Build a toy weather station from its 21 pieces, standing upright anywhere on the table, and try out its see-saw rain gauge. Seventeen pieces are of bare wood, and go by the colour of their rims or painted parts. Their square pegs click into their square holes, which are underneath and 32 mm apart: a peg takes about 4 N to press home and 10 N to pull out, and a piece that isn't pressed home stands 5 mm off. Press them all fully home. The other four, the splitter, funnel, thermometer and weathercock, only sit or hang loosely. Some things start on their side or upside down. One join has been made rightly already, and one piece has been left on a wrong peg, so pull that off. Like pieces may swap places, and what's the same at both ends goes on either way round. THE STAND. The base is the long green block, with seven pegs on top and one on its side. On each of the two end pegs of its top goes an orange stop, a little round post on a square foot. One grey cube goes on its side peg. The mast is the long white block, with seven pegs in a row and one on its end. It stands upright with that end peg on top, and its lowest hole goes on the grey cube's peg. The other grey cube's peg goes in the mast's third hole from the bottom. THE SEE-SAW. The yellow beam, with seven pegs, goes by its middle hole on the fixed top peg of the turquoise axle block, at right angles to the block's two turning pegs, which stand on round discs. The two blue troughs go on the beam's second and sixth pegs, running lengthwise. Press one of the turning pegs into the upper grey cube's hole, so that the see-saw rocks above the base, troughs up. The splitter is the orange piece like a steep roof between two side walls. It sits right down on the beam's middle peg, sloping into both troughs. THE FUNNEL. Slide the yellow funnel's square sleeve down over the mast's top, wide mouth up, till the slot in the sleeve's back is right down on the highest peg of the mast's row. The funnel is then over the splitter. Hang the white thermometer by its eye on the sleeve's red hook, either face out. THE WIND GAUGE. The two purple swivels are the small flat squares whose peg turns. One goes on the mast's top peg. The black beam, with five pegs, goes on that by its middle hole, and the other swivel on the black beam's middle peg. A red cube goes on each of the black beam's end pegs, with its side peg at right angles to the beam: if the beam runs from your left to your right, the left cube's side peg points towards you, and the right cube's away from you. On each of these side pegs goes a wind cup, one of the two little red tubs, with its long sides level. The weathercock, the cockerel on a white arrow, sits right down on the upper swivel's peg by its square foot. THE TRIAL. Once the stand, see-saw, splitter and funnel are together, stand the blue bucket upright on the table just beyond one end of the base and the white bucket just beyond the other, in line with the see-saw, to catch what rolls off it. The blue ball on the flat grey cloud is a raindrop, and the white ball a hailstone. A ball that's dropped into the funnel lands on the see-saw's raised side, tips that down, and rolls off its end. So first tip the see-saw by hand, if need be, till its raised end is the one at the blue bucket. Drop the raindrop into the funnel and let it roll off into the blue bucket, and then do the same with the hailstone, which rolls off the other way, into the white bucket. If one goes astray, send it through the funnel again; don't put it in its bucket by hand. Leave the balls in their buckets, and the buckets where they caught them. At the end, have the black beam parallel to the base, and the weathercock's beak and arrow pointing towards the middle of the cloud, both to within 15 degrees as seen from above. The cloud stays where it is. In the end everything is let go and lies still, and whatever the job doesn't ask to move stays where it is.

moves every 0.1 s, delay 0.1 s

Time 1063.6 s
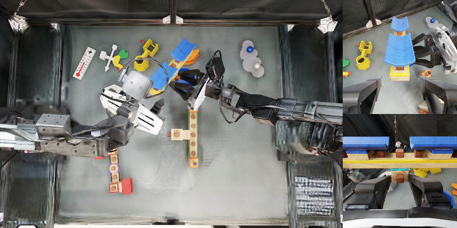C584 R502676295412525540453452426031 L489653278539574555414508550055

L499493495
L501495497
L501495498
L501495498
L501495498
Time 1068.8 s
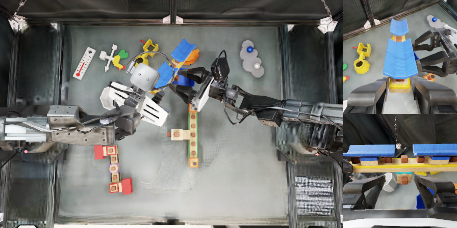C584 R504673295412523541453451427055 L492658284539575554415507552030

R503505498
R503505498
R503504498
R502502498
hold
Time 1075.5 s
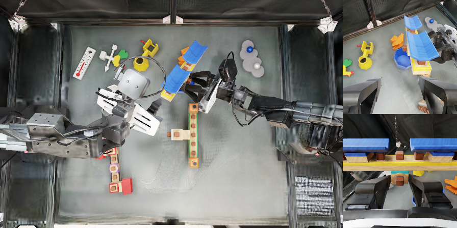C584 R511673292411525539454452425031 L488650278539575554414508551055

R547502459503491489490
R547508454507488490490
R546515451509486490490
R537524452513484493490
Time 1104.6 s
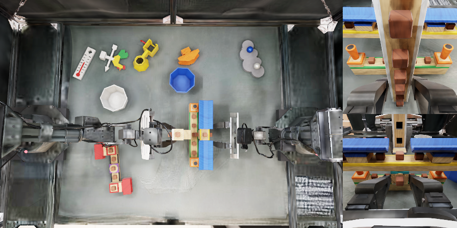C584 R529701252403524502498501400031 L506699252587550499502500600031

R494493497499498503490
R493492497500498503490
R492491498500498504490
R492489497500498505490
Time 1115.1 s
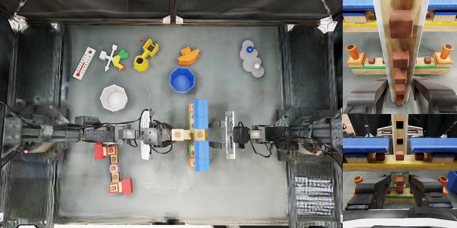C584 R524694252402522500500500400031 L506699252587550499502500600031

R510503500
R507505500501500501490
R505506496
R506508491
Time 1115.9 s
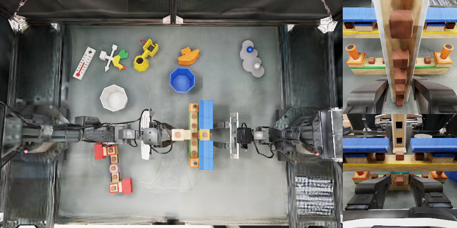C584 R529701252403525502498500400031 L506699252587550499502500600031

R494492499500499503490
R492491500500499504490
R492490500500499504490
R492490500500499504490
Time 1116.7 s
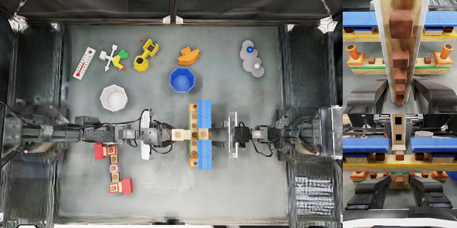C584 R528703252404527501499500400031 L506699252587550499502500600031

R493488498500499505490
R494489498500499505490
R494489498500499505490
R495490498500499504490
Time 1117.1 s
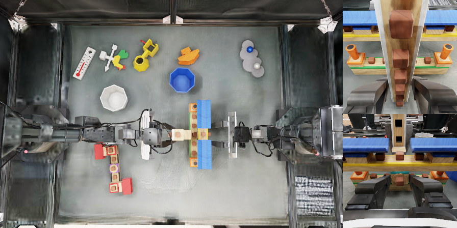C584 R527702252403525501499500400031 L506699252587550499502500600031

R497493499
R498496499
R499497500
hold
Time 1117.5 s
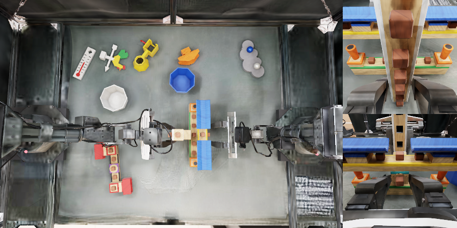C584 R526700252403523500500500400031 L506699252587550499502500600031

hold
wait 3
R500501500
R499501500501501499490
hold
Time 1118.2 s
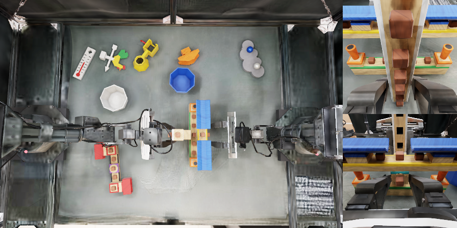C584 R526699252403523500500500400031 L506699252587550499502500600031

hold
R498500498
R497500498
R498500499
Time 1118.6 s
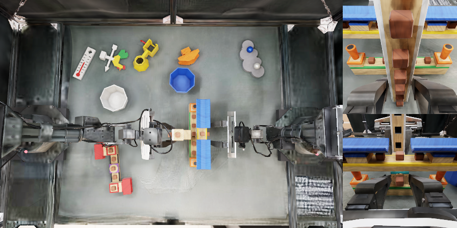C584 R526700252403523501499501400031 L506699252587550499502500600031

hold
hold
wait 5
R499499500
R499497499
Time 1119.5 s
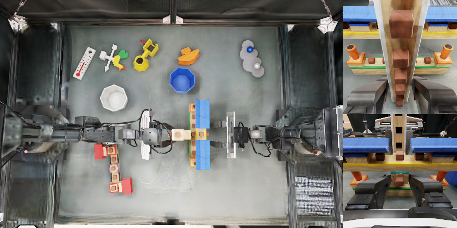C584 R525699252403523501499501400031 L506699252587550499502500600031

R497498499
R496499499
R495499500
R496498500
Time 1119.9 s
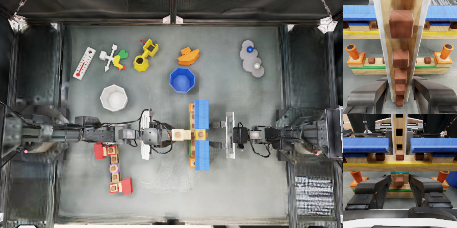C584 R525699252403523501499501400031 L506699252587550499502500600031

R495496500
R493496500
R493495500
R494496500
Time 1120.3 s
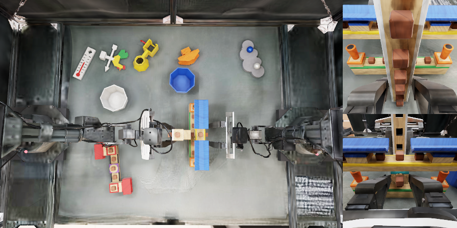C584 R525699252403525501499501400031 L506699252587550499502500600031

R494495500
R494496500
R494496500
R494496500
R494496500
R494496500
R494496500
R494496500
R494496500
R494496500
R494496500
R501498500500500501490
R508501500500500500490
R508493500
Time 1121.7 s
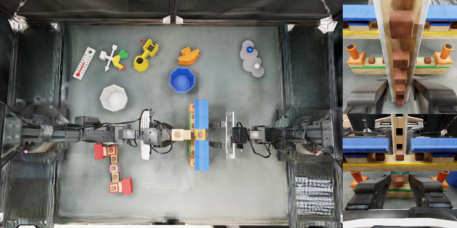C584 R525699252403525501499501400031 L506699252587550499502500600031

R508487500
R508485500
R507486500
R506491500
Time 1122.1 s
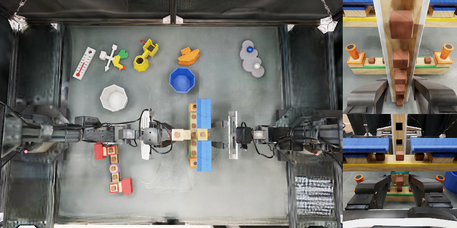C584 R525692252403523501499501400031 L506699252587550499502500600031

R504497500
R502502500
R500504500
R496505500
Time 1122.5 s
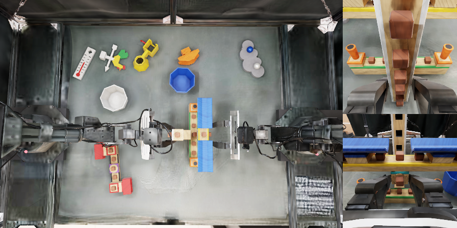C584 R526690252403524501499501400031 L506699252587550499502500600031

R492504500
R491505500
R492505500
R495505500
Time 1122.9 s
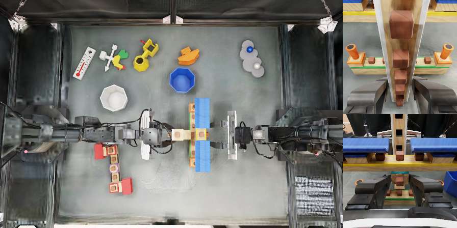C584 R524690252403524501499501400031 L506699252587550499502500600031

R497504500
R499505500
R500505500
R500507500
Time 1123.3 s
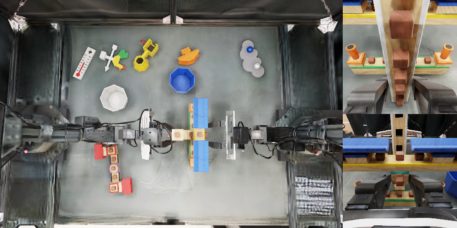C584 R523691252403524501499501400031 L506699252587550499502500600031

R499506500
R500506500
R500506500
R501505500
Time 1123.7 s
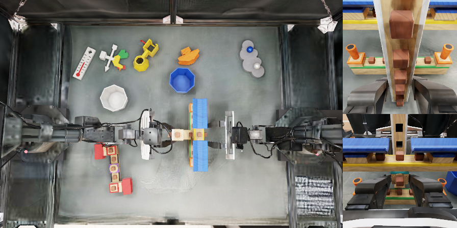C584 R523693252403525501499501400031 L506699252587550499502500600031

R501506500
R501506500
R502506500
R502506500
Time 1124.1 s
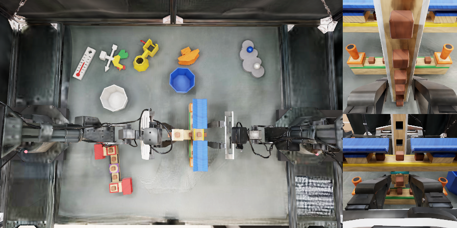C584 R523694252403523501499501400031 L506699252587550499502500600031

R502505500
R503506500
R502505500
R503506500
R502505500
R502504500
R502503500
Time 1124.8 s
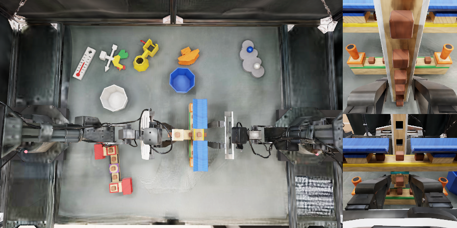C584 R523694252403523501499501400031 L506699252587550499502500600031

R502503500
R502503500
R502503500
R501503501
R501503500
R501503500
R501503500
R501503500
R501502500
R501502501
R501502500
R501502500
R501502501
R501500500
R501497500
R504497500
R507498500
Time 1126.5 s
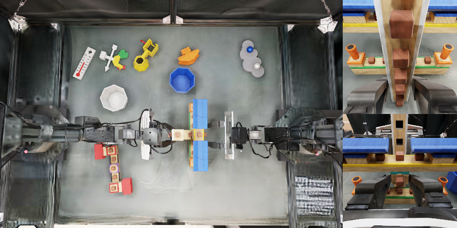C584 R523694252403524501499501400031 L506699252587550499502500600031

R509498500
R511498500
R510502500
R508505500
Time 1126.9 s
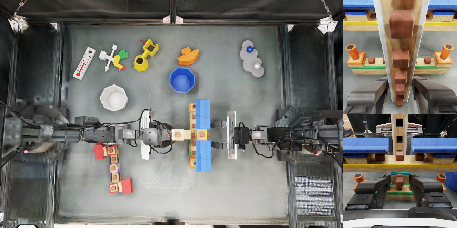C584 R526696252404526501499501400031 L506699252587550499502500600031

R505505496499500504490
R505506493499500504490
R503501493500500504490
R501496497500500504490
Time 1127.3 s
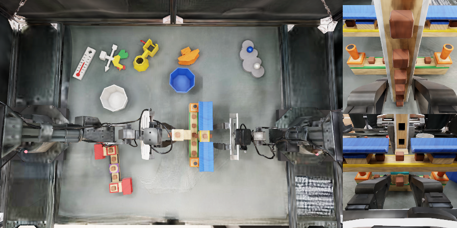C584 R528700251404527501499501400031 L506699252587550499502500600031

R497493501500500504490
R494492504500500504490
R493491505500500503490
R492491507499501503490
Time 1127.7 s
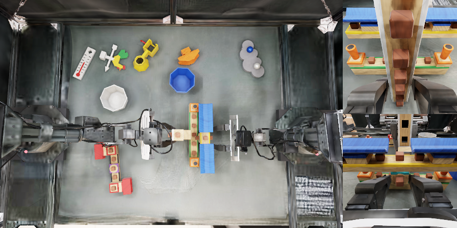C584 R529702249404528499501501400031 L506699252587550499502500600031

R490489506500501505490
R490487505500501506490
R491487504500501506490
R492488504500502505490
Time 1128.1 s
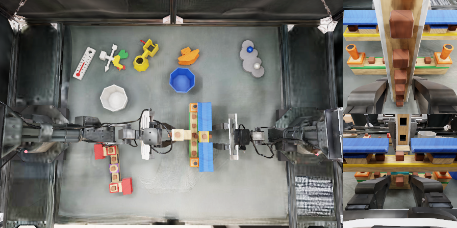C584 R528702250404528499501501400031 L506699252587550499502500600031

R492488503500501505490
R493488503500501505490
R493488503499501505490
R493488502499501505490
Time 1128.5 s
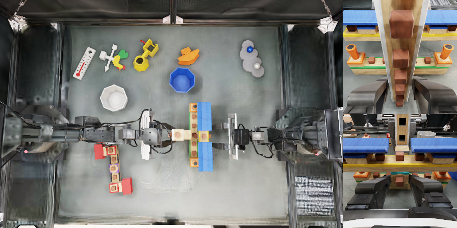C584 R528702251404528500501501400031 L506699252587550499502500600031

R493488502500501505490
R494489502500501505490
R497493502500501503490
R498495501
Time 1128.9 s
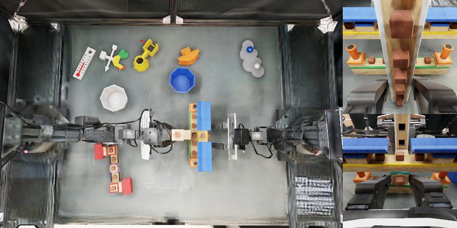C584 R526700251403525500500501400031 L506699252587550499502500600031

R499497501
hold
hold
hold
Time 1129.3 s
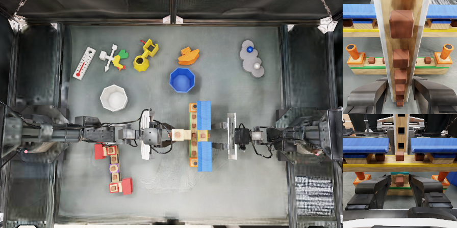C584 R526699251403524501500501400031 L506699252587550499502500600031

R500501501500500499490
R499501502500500498490
R499500502
R498500502499500498490
hold
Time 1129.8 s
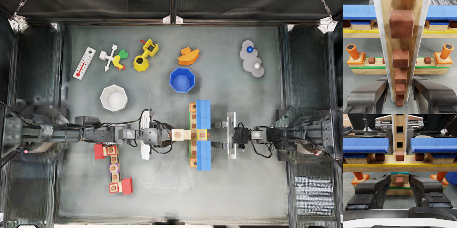C584 R526699252403526501499501400031 L506699252587550499502500600031

R498501500
R498500500
hold
hold
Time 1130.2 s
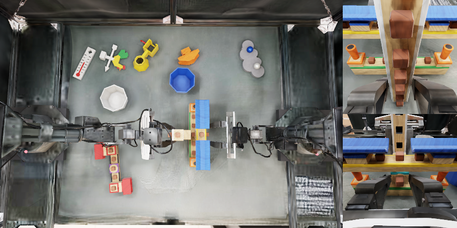C584 R525699252404527501499501400031 L506699252587550499502500600031

hold
R499500498
R499499497
R498499498
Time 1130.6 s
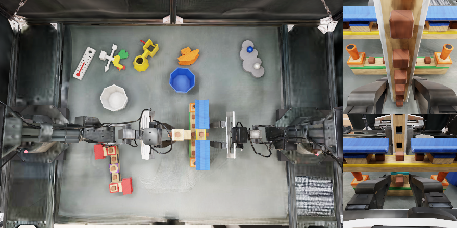C584 R525699252404527501499501400031 L506699252587550499502500600031

R495499498
R495498497
R495497497
R495496497
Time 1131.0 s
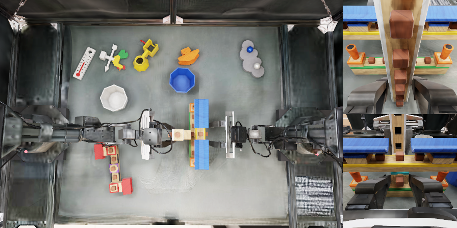C584 R525699252404527501499500400031 L506699252587550499502500600031

R493495497
R493495497
R493495497
R493495497
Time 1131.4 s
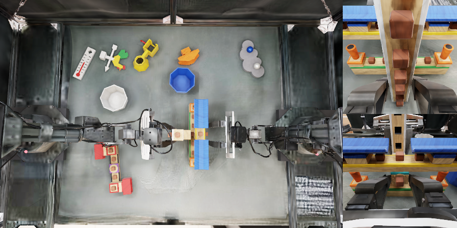C584 R525699252404529501499500400031 L506699252587550499502500600031

R494495497
R493496497
R493495497
R494495497
R494496497
R493495497
R493495497
R494496497
R494496497
R494496497
R494495497
R494496497
R494496497
R493495497
R494495497
R494495497
R494496497
R501498498500500501490
R508500500
R508493499
R508487497500499501490
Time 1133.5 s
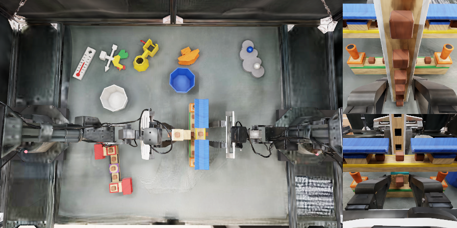C584 R525698252404527502498500400031 L506699252587550499502500600031

R507485496
R507485498
R506490498
R505496498
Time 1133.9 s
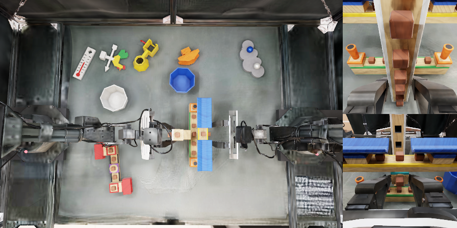C584 R525691252403525501499500400031 L506699252587550499502500600031

R502501498
R500504499
R496505499
R492505498
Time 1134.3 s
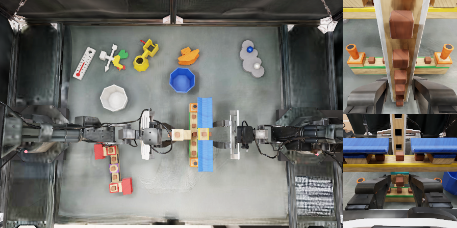C584 R526690252403526501499500400031 L506699252587550499502500600031

R491505498
R492505498
R495504499
R497504499
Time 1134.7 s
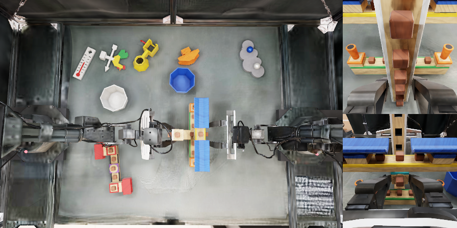C584 R523691252404526501499500400031 L506699252587550499502500600031

R498503499
R499504498
R499506498
R499507498
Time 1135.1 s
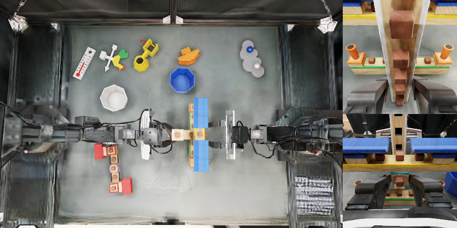C584 R523691252404527501499500400031 L506699252587550499502500600031

R499506499
R500506499
R501507499
R501506499
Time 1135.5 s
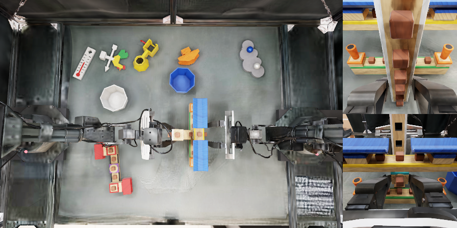C584 R523693252404527501499500400031 L506699252587550499502500600031

R501506499
R502507499
R502506499
R502506499
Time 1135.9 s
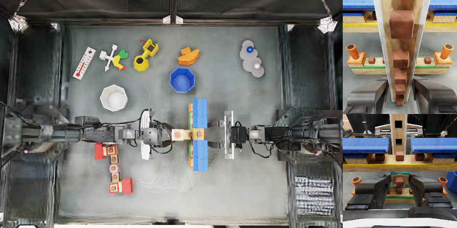C584 R523694252403526501499500400031 L506699252587550499502500600031

R502505499
R502505499
R503506499
R502505499
R502505499
R502504499
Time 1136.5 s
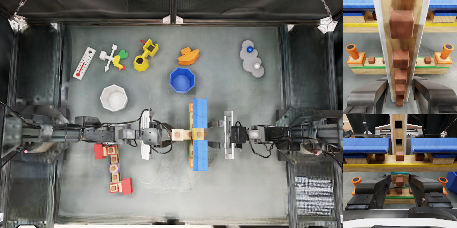C584 R523694252403525501499500400031 L506699252587550499502500600031

R502504499
R502503499
R502503499
R502503499
R501502500
R501502499
R501502500
R501502499
R501502499
R501502499
R501502500
R501502500
R501502500
R501502500
R501502500
R502500500
R502498500
R505498500
R507499500
R510500500
R512499500
